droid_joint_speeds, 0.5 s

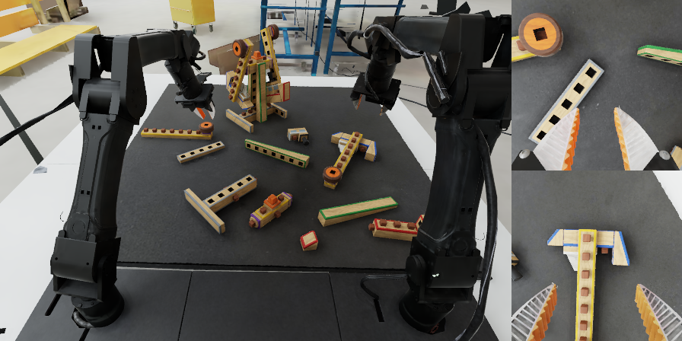R joints 6 117 105 -55 12 27, 491 -307 198, 42 -20 -89, -48 -88 -3, 63. L joints -7 135 126 -60 12 5, 531 165 149, 29 -27 -92, -31 -94 17, 28. Camera -218 11 557, 77 0 -64, 1 -100 1

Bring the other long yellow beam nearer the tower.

[0.00, 0.00, 0.00, 0.00, 0.00, 0.00, 0.30, 0.12, 0.07, -0.06, 0.24, -0.13, -0.03, 0.70]
